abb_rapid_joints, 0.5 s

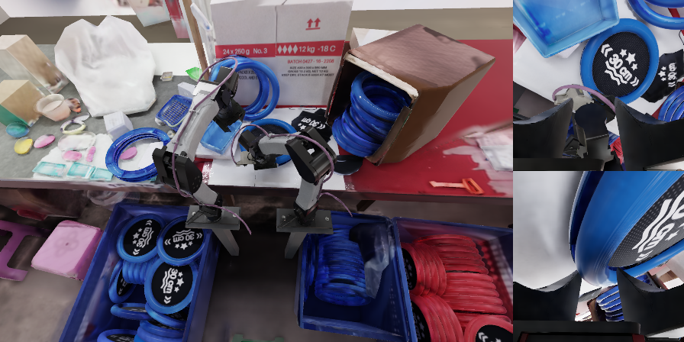R joints 45 93 51 -37 25 -52, 264 -61 42, 42 -17 -89, 91 11 41, 47. L joints -17 79 89 -72 -13 -60, 292 107 247, 50 8 -86, 64 -71 30, 57. Camera -299 -40 866, 52 6 -85, 5 -100 -4
T_ROB_R: MoveAbsJ [45.0,92.8,51.4,-37.2,24.6,-51.9], vmax, fine, tool0;
T_ROB_R: g_MoveTo 47.4;
T_ROB_L: MoveAbsJ [-17.4,79.5,89.2,-71.8,-13.1,-60.0], vmax, fine, tool0;
T_ROB_L: g_MoveTo 56.9;

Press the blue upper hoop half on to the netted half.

T_ROB_R: MoveAbsJ [45.3,91.2,51.9,-39.3,24.2,-51.9], vmax, fine, tool0;
T_ROB_R: g_MoveTo 56.1;
T_ROB_L: g_MoveTo 56.3;
